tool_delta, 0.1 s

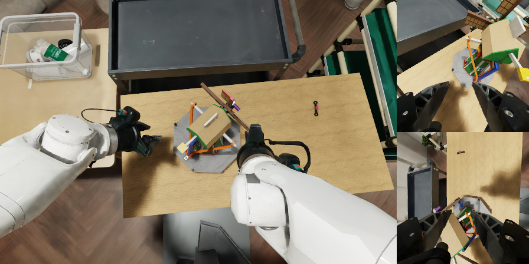R 128 571 105, 11 87 48, 7 48 -88, 40. L -132 637 153, 50 82 28, 74 -23 -63, 45. Camera 861, 0 97 24, 100 0 0

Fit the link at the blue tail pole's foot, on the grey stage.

R531493512501498517501 L475496480501506509501
